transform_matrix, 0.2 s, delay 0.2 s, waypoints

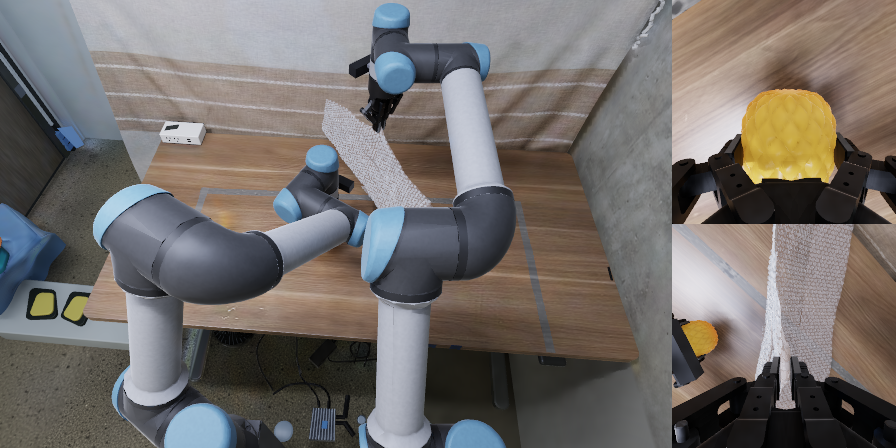R 747 -73 310, 0 1 -100, 67 -74 0, 9. L 577 62 64, 0 -1 -100, -48 -88 0, 73. Camera -88 -5 1046, 57 3 -82, 5 -100 0
right matrix: 0.744 0.668 0.001 0.747 0.668 -0.744 0.006 -0.073 0.005 -0.003 -1.000 0.310; gripper: 0.009
left matrix: 0.877 -0.481 0.001 0.577 -0.481 -0.877 -0.005 0.062 0.004 0.004 -1.000 0.064; gripper: 0.073

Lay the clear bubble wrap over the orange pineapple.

right matrix: 0.744 0.668 0.001 0.747 0.668 -0.744 0.003 -0.073 0.003 -0.001 -1.000 0.309; gripper: 0.000
left matrix: 0.877 -0.481 0.000 0.577 -0.481 -0.877 -0.005 0.062 0.002 0.004 -1.000 0.057; gripper: 0.038
